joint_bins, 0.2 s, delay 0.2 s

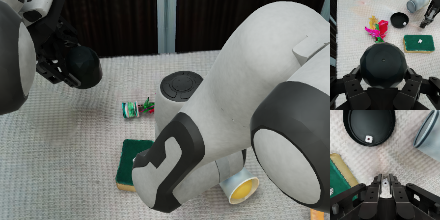R joints 48 12 -11 -154 8 166 21, 338 -20 30, 1 0 -100, -60 -80 0, 13. L joints -13 16 19 -121 -45 118 87, 538 181 161, -8 -57 -82, -99 14 0, 69. Camera -121 19 955, 57 -2 -82, -3 -100 0

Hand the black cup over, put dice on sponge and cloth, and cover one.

128 127 128 128 128 128 128 0 128 128 128 128 128 128 128 150
